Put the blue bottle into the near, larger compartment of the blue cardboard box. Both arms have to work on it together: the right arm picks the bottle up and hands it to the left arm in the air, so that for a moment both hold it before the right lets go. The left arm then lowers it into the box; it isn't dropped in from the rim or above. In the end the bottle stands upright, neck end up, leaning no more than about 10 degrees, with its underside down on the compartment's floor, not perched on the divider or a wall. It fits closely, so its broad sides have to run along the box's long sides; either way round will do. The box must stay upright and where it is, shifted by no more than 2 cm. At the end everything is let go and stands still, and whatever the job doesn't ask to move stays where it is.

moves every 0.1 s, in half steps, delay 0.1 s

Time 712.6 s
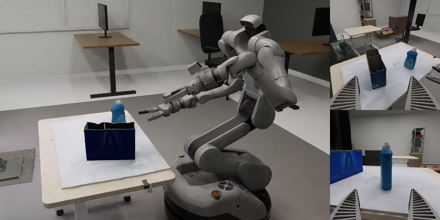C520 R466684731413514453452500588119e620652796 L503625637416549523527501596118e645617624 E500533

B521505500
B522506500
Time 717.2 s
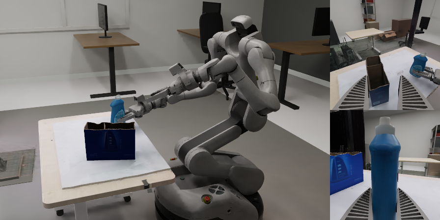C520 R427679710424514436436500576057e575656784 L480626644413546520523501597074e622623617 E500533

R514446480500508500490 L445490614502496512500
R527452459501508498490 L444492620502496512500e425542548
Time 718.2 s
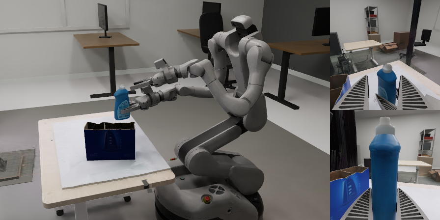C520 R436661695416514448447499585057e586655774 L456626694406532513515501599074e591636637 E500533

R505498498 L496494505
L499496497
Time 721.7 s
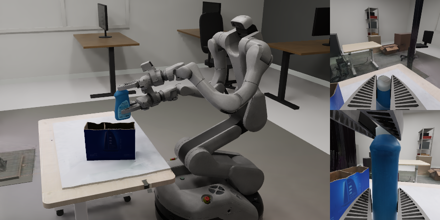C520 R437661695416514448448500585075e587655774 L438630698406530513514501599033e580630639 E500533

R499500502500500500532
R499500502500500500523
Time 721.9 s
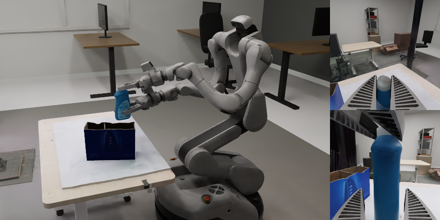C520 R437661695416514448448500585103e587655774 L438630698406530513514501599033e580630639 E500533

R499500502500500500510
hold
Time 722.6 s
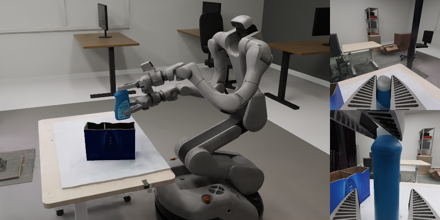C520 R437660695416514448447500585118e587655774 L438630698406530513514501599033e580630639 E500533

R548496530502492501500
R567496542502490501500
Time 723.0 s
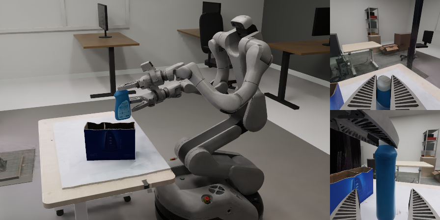C520 R447657701419513443442499582118e595655783 L438630698406530513514501599033e581630639 E500533

R560502534501490498500 L504464457500506500490
R542500523503494499500 L504450439500508500490
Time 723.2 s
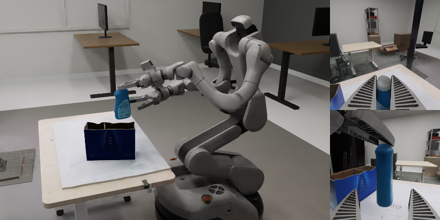C520 R454657705422514439439500579118e600654788 L438627695406530515516500599032e581629637 E500533

R522498511 L505436416497510501490
R507504503 L509428407497512501490
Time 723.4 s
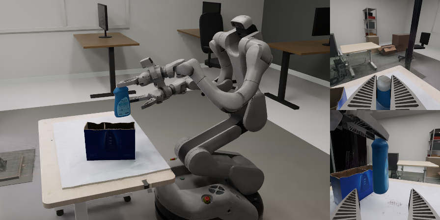C520 R457656707423514438437499578118e603653791 L438621689406530519519499598032e583625631 E500533

R502506501 L508438387496518500490
R500504500 L508454376496524499490
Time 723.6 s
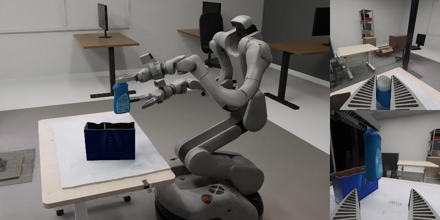C520 R458656707423514438437499578118e603653792 L440614680408530525526499597032e586619624 E500533

R500504500 L503472366497524501490
R500504500 L500484401497514503490
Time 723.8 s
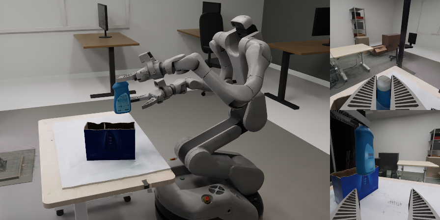C520 R458657707423514438437499578118e603653792 L441610670411530535536499593032e591610616 E500533

L502496406497518501490
L503498439500518500490
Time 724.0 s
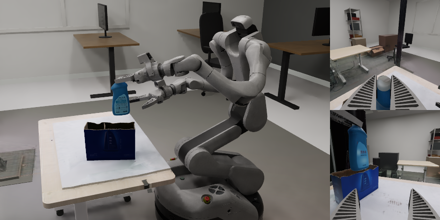C520 R458657707423514438437499578118e603653792 L441610661414530541543499590032e595604611 E500533

L500492414499514502490
L504496418499522502490
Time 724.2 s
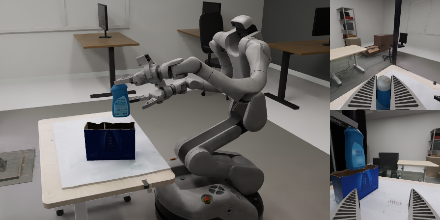C520 R458657707423514438437499578118e603653792 L442610655417530547549499587032e595599610 E500533

L500492418499516504490
L497486441499510504490
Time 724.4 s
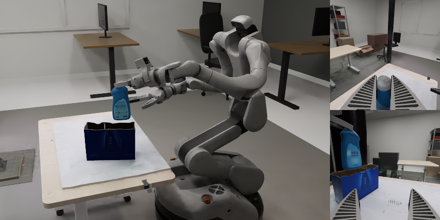C520 R458657707423514438437499578118e603653792 L443611648421530554556499583032e594595609 E500533

L496492471
L495492490
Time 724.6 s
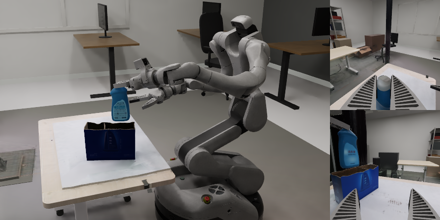C520 R458657707423514438437499578118e603653792 L442609642423529556558499581032e593592609 E500533

L498498499
hold
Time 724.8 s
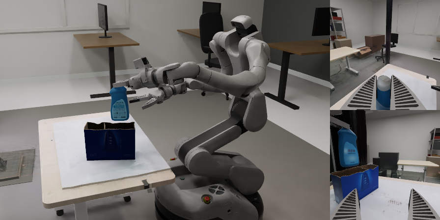C520 R458657707423514438437499578118e603653792 L442609642423529556558499581032e592592609 E500533

hold
L498514499
L498526499
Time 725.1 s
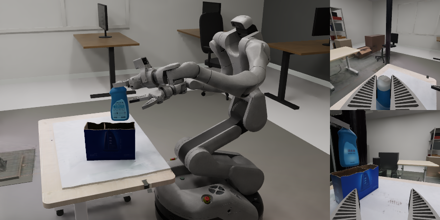C520 R458657707423514438437499578118e603653792 L442609642422529556559500581032e592592609 E500533

L500554500
L501572498
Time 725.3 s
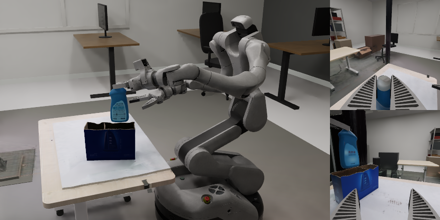C520 R458657707423514438437499578118e603653792 L442612642422529556559500581032e592593609 E500533

L501588498
L501592498
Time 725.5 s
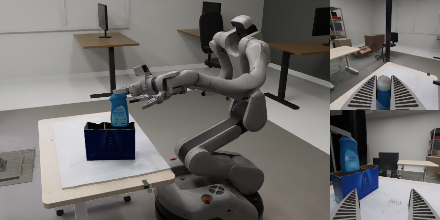C520 R458657707423514438437499578118e603653792 L442619642423529556559500581032e593596609 E500533

L500596500
L500594500
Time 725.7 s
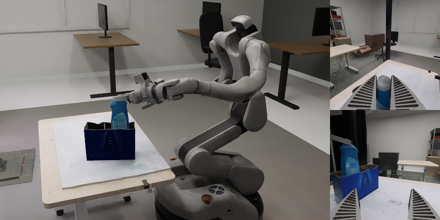C520 R458657707423514438437499578118e603653792 L442628642422529556559500581032e593599610 E500533

L502594501
L502592501
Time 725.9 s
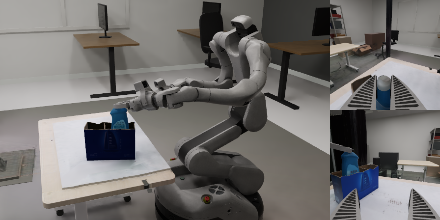C520 R458657707423514438437499578118e603653792 L442637642422529556558500581032e592602612 E500533

L501580503
L501566503
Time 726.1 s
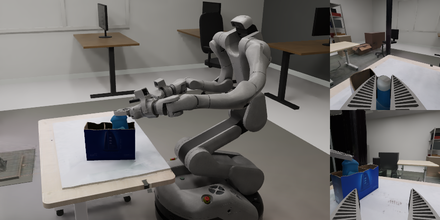C520 R458657707423514438437499578118e603653792 L442646642422529556558500581032e591605613 E500533

L501546503
L502536501
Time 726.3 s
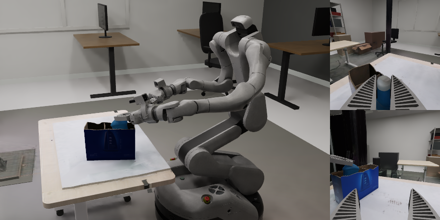C520 R458657707423514438437499578118e603653792 L442651642422529556558500581032e590607615 E500533

L500528500
L502528501
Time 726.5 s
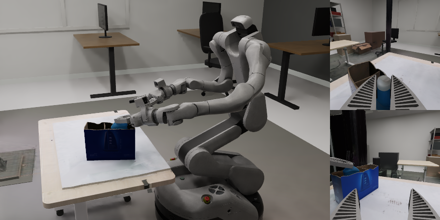C520 R458657707423514438437499578118e603653792 L442654642422529556558500581032e589608615 E500533

L501516503
L502510501
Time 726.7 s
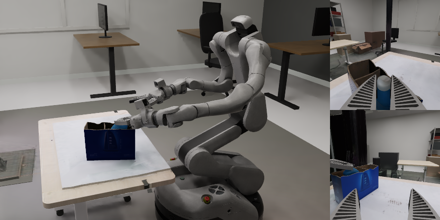C520 R458657707423514438437499578118e603653792 L442656642422529556559500581032e588609616 E500533

L502508501
L502508501
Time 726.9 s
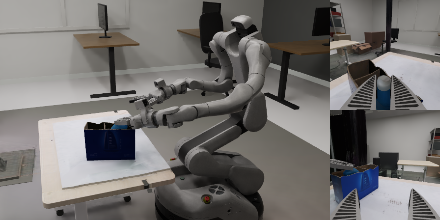C520 R458657707423514438437499578118e603653792 L442656642422529556559500581032e588609616 E500533

L502508501
L502508501
L502508501
L502506501
L503506499
L501506498
L500506500
L500506500
L503506499
L501502498498500499525
L501500498498500499525
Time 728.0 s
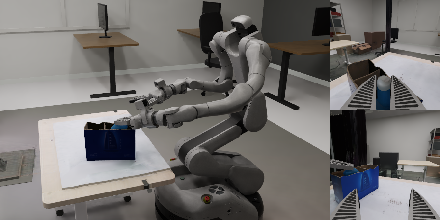C520 R458657707423514438437499578118e603653792 L442656642422529556559500581033e588609616 E500533

L503490497498500499522
L505472493
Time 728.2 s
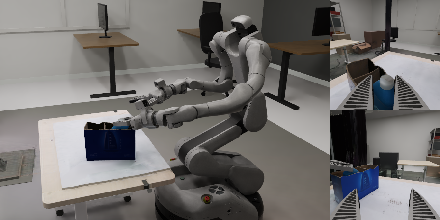C520 R458657707423514438437499578118e603653792 L442657642423530556559501581053e589609616 E500533

L512452485
L519436479
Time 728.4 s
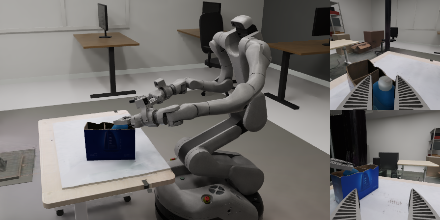C520 R458657707423514438437499578118e603653792 L443654642423530556559501581054e590608615 E500533

L537434465500500500540
L554436455500500500540
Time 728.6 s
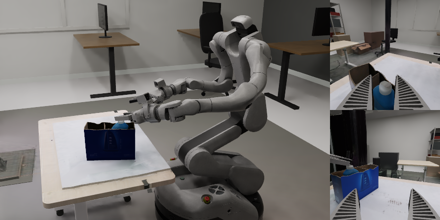C520 R458657707423514438437499578118e603653792 L446648640423530556559501581064e594606613 E500533

L559448454500498500540
L554460461501498498529
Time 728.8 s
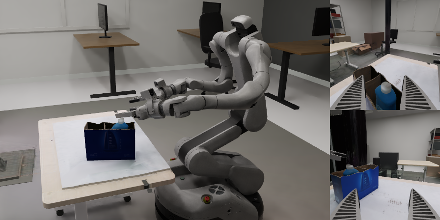C520 R458657707423514438437499578118e603653792 L451641635423529556559501581096e599603610 E500533

L539476472501500498517
L527480481500500500505
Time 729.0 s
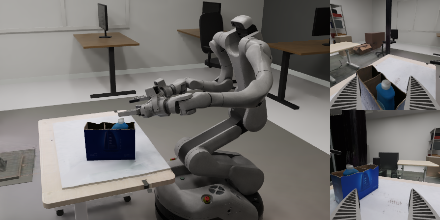C520 R458657707423514438437499578118e603653792 L456639632423530556559501581116e604601608 E500533

L513484490
L506490496
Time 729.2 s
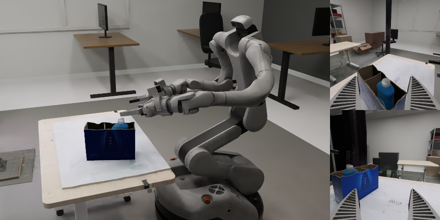C520 R458657707423514438437499578118e603653792 L458637630423530556559501581118e606600608 E500533

L502492501
L499492502
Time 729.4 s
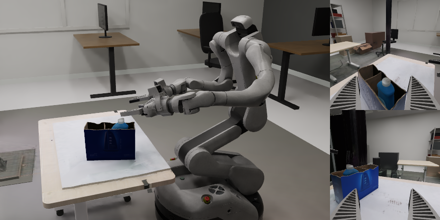C520 R458657707423514438437499578118e603653792 L458638630423530556559501581118e606600607 E500533

L499490502
L500490500
L500492500
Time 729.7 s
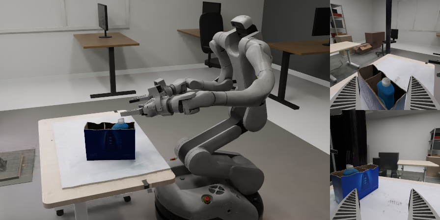C520 R458657707423514438437499578118e603653792 L458637630423530556559501581118e606600607 E500533

L500496500
hold
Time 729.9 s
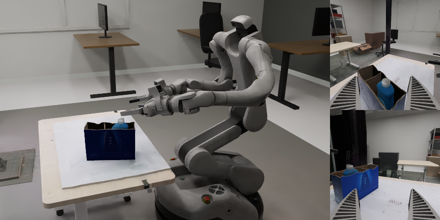C520 R458657707423514438437499578118e603653792 L458637630423530556559501581118e606600607 E500533

hold
hold
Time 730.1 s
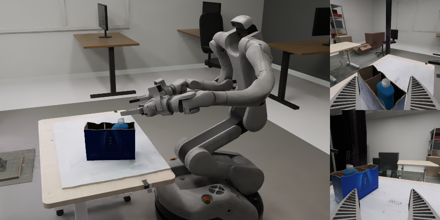C520 R458657707423514438437499578118e603653792 L458637630423530556559501581118e606600607 E500533

hold
hold
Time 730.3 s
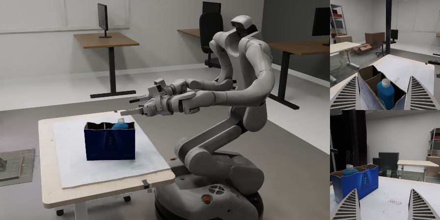C520 R458657707423514438437499578118e603653792 L458637630423530556559501581118e606600607 E500533

hold
hold
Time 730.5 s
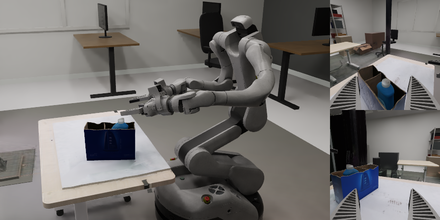C520 R458657707423514438437499578118e603653792 L458637630423530556559501581118e606600607 E500533

hold
hold
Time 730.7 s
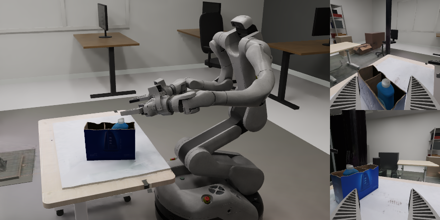C520 R458657707423514438437499578118e603653792 L458637630423530556559501581118e606600607 E500533

hold
hold
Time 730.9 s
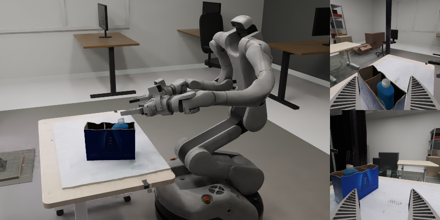C520 R458657707423514438437499578118e603653792 L458637630423530556559501581118e606600607 E500533

done
